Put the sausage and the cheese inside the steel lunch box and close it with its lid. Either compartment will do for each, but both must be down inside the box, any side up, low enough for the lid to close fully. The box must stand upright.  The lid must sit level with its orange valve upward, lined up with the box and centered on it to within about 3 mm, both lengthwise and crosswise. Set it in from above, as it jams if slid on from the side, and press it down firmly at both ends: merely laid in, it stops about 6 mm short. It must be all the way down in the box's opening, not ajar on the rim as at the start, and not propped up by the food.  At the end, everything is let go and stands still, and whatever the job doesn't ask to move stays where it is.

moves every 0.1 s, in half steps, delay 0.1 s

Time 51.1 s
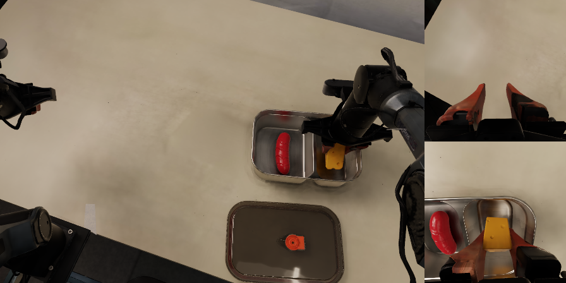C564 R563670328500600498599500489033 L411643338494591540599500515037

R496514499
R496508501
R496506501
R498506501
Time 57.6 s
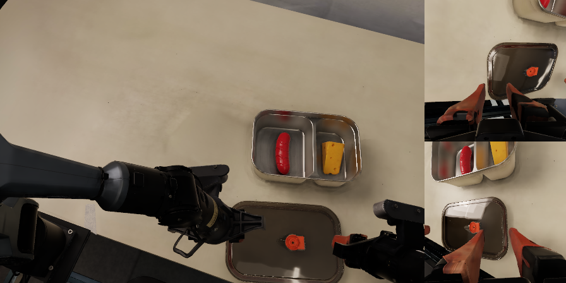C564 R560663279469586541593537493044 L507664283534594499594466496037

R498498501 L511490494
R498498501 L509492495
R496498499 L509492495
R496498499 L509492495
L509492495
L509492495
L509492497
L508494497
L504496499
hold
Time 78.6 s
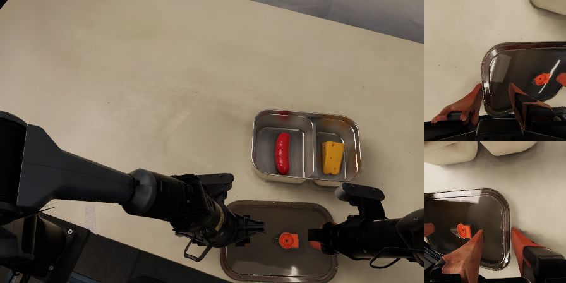C564 R553676282467593514594534495045 L509676283532595498595468496046

R475496487494498508500 L527494497502500493500
R475496487494498508500 L527494497502502493500
R475494487494498508500 L527494497502502493500
R477496487494498508500 L527494497501502491500
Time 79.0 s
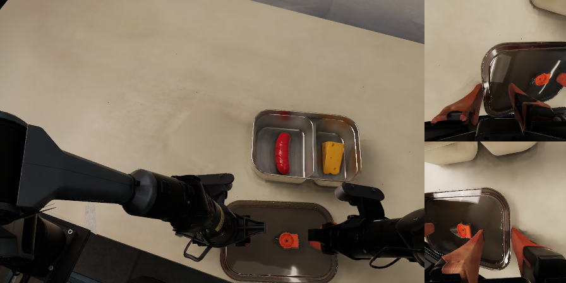C564 R553676282467593514594534495045 L509676283532595498595468496046

R477496487494498508500 L527494497501502491500
R473470488495498510500 L529470499502502493500
R470446487495498510500 L532444500502502493500
R471418489494498508500 L532416500501502491500
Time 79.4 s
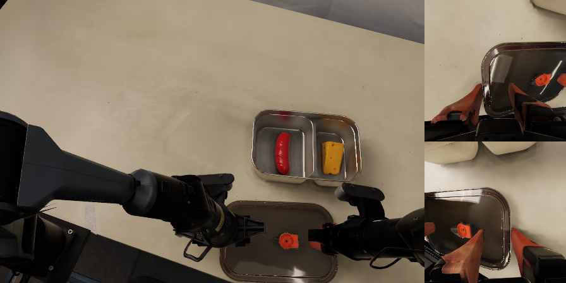C564 R553674281466593513594534495045 L508675283530595498595469496046

R474402492496500508500 L534392499502502489500
R478396492496500508500 L539374502503502484500
R480396492496500508500 L539368504503502484500
R485402507496502508500 L544372519502504482500
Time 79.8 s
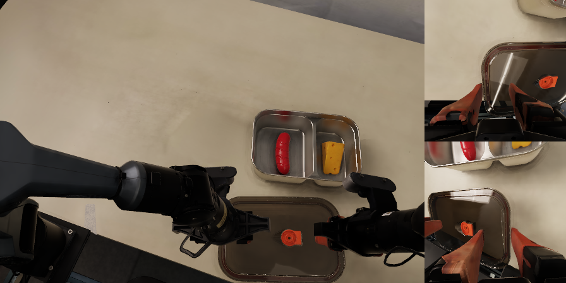C564 R552660281466593512594534495045 L507664283527596497596473496047

R490406520499504509500 L549378534502504482500
R496436546501504508500 L557408557504506480500
R500462563501504508500 L563434574504506480500
R494480551499504509500 L558452559502504480500
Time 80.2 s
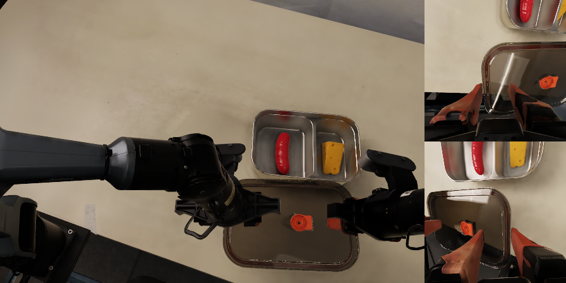C564 R555649286467594511594534494045 L510653289526596497596474494047

R498490556499504509500 L560462560502504480500
R500494563501502508500 L563464567502502480500
R496492552501502508500 L559464556502502480500
R498492558503502508500 L560464560502502480500
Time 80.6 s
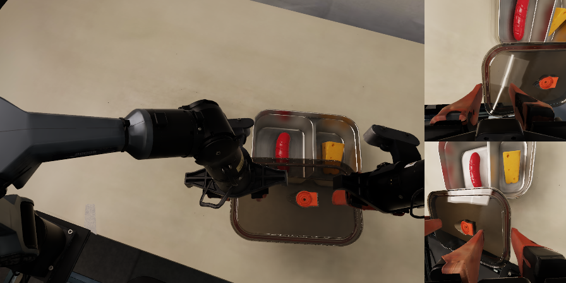C564 R558649296466594510594534492045 L513653299526596496596474493047

R501494567503502508500 L561464568502502482500
R496492556503502508500 L557462557504502482500
R497492560503502508500 L557462563504502482500
R497492566503502508500 L558464567502502482500
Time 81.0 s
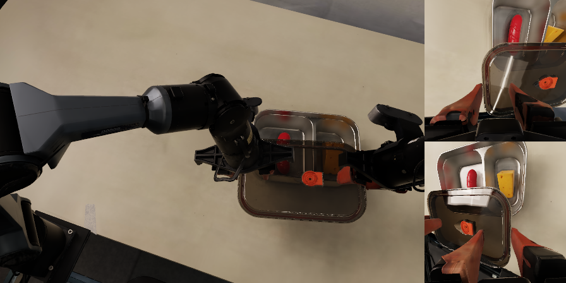C564 R562650305467594511593534491045 L517654309526596495596473492047

R493492555503502508500 L555464555502502482500
R492490551501502508500 L553464552502502482500
R490490546501502508500 L552464548502502482500
R490490546501502508500 L549464547502502482500
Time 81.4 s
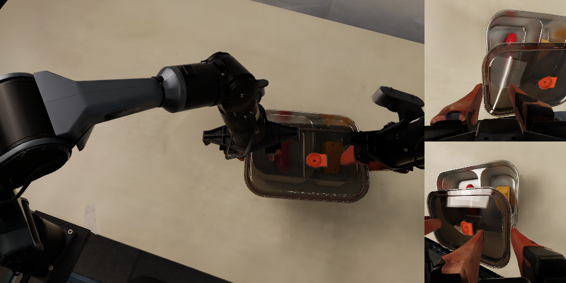C564 R565651314467594512593534490045 L521654319527596495596473491047

R486490539501502508500 L547462539502502482500
R481488525501500508500 L541462522503502484500
R480486522500500506500 L540462518503502484500
R479486520500500506500 L541462516503502484500
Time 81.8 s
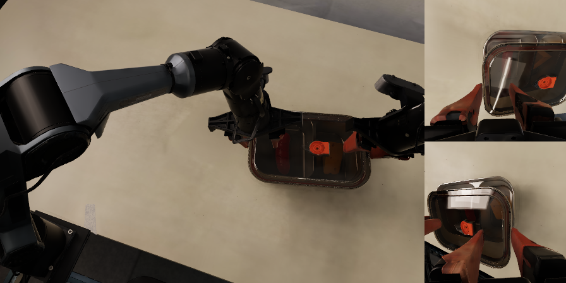C564 R567651320466593512593535489045 L523655325527596494596472491047

R479486520502500506500 L539460516503502484500
R479488518503500508500 L539462516503502484500
R479488518501500508500 L539462514503500484500
R477488520501498508500 L539462514503500484500
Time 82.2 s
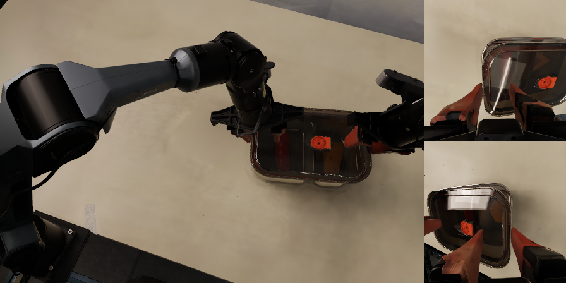C564 R568652323467594512593535488045 L524655328527596494596472490047

R477486518501498508500 L538462513503500484500
R475486513502500506500 L536460507503502484500
R473484507502500506500 L535460503503502484500
R472484505502500506500 L534460499503502484500
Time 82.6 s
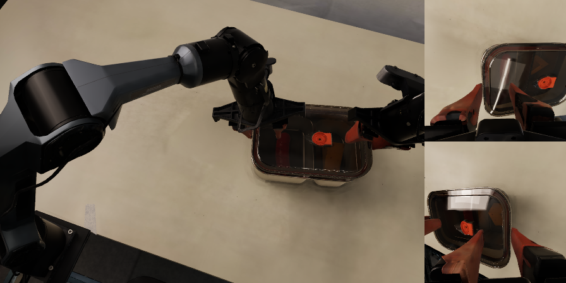C564 R569652325466593512593535488045 L525655330527596494596472490047

R472484505502498506500 L534460499503500484500
R472484505502498506500 L533460497503500484500
R472484505502498506500 L533460497503500484500
R472486505502498506500 L533460497503500484500
R472486505502498506500 L533460497503500484500
R472486505502498506500 L533460497503500484500
R470486506503498508500 L529464499502500487500
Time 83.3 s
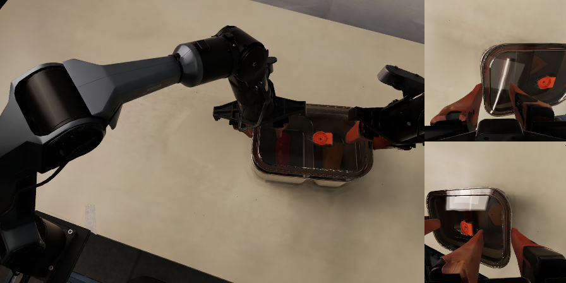C564 R569652325467594512593534487045 L525655331528596494595472490047

R470486506503498508500 L528466497502500487500
R468486505503498508500 L528468497502500487500
R468486505503498508500 L527470497502500487500
R468486505503498508500 L527470497502500487500
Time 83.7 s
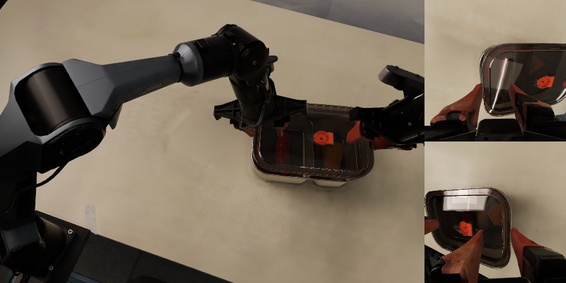C564 R570652325467594512593534487045 L525654331528596494595471490047

R465502508503494508500 L525476498502498487500
R461518511503492508500 L520482497502496487500
R462522513503492508500 L520488497502496487500
R461518511503494508500 L521492499504496486500
R463512508504496507500 L523490501504496488500
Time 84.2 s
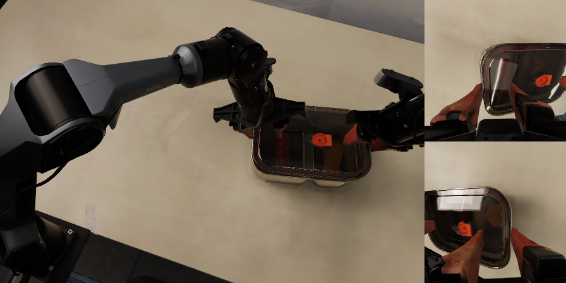C564 R570656325467594510593534488045 L525656330529596494595471491047

R463510508504496507500 L523490501504498488500
R462510506504498507500 L523492499504498488500
R462510506503498509500 L523498499502500489500
R464510506503496509500 L523498499502500489500
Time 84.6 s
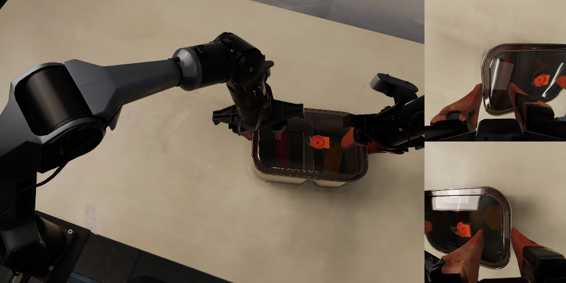C564 R570659325467594510593534489045 L525658331529595495595470492047

R464510506503498508500 L525500498502500489500
R474510505503498508500 L518506498502500489500
R482508502503500508500 L512508498502500489500
R489506499503498508500 L505510496503500491500
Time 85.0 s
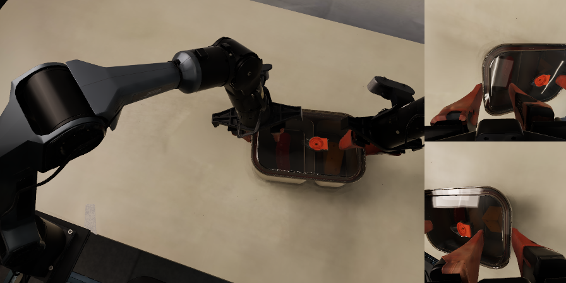C564 R569661326466593511593535490045 L525661331531595495595469492047

R497510499502500506500 L497512497502500493500
R506510498 L485510499
R516508497 L474508498
R514514497 L477510499
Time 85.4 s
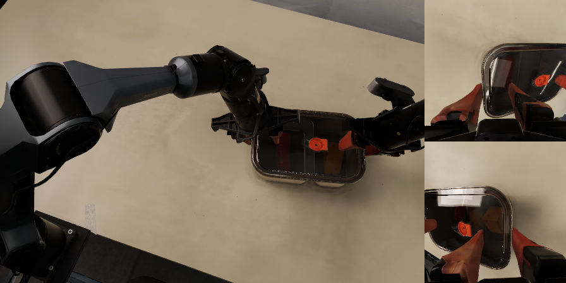C564 R569662325464593511592537491045 L525662330535594496593465492046

R508516499 L480518498
R504522501 L483524499
R503528501 L483528499
R502530499 L483532499
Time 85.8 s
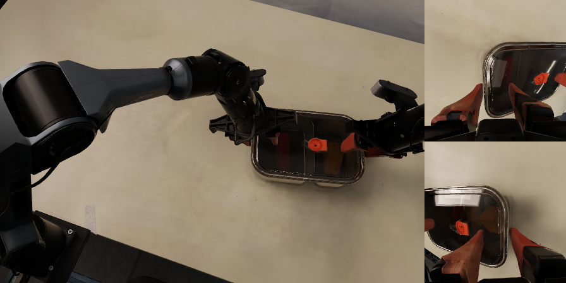C564 R570663325462592511592539492045 L525663330537593497592463491046

R502536499 L483536499497500505500
R502542499 L483542499498500507500
R501546497 L482546498498500507500
R504544499 L482546498497500509500
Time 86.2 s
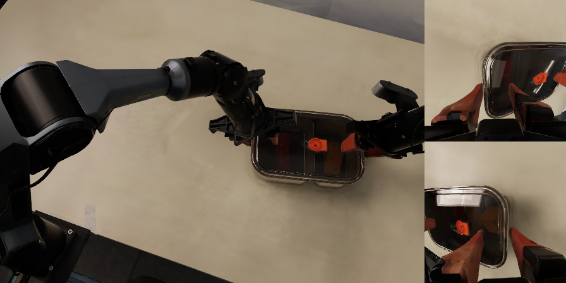C564 R570663325461591512591540492045 L525663330539592497592461491046

R504544499 L481544500497500509500
R504542499 L480544498497500509500
R504544499 L480544498497500509500
R504544499496502495500 L480544498495500510500
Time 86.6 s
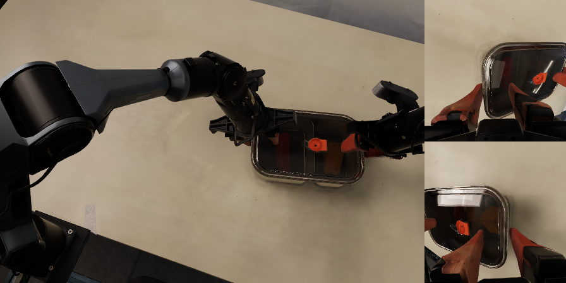C564 R570663325460591512591541492045 L525663330540592497591460491046

R504544499496502495500 L478544499495500510500
R504544499 L478544497496500512500
R504542499 L480544496496500512500
R504524499496502495500 L478524497496500512500
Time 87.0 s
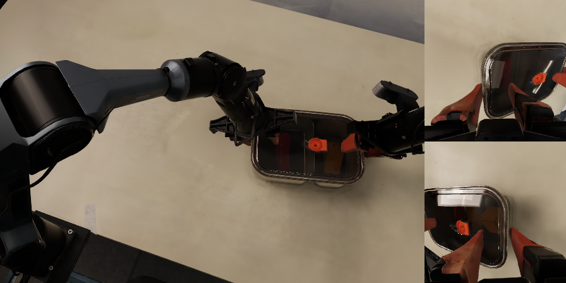C564 R570663325460591512591541492045 L525663330540592497591460490046

R506506498496504495500 L476504498496500512500
R509476497499504496500 L467474496496500512500
R513448494 L458442493498502511500
R527432480506500494500 L434428493499502509500
R537418471517502494500 L420424493
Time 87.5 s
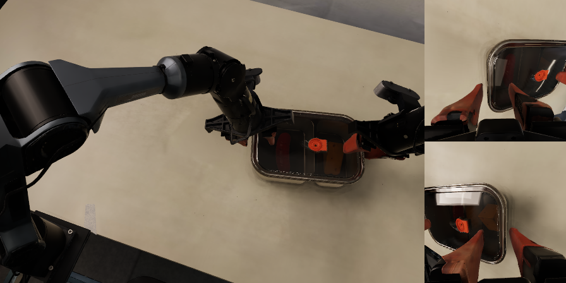C564 R572661323462592510591539491045 L522659329536593496593463491046

R537428473519502494500 L422442493
R529446473516500497500 L429462490
R513466483510498499500 L453482493497504505500
R504478492506498498500 L469492496499504504500
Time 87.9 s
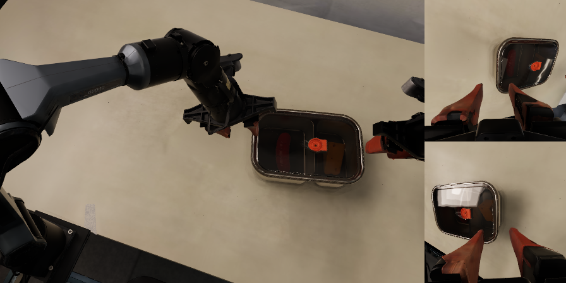C564 R578651319464592517592538493045 L512649328537593497592463493046

R497484499 L478498497499504504500
R496486501 L484498495
R499486503 L484498497
R499486503 L484498497
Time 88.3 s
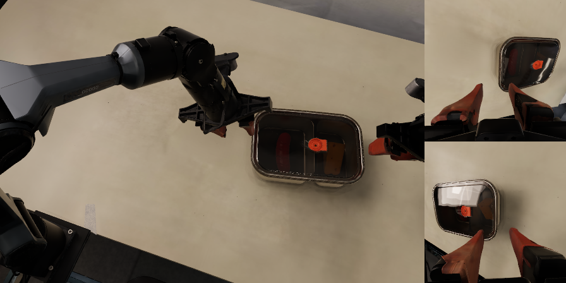C564 R578651318464592517592538494045 L511649328537593496593463492046

R499486503 L484498497
R499486503506502498500 L484496497
R499486503506502498500 L486496496
R499490503 L489498498
R499494503 L489498498
R499494503 L489498498
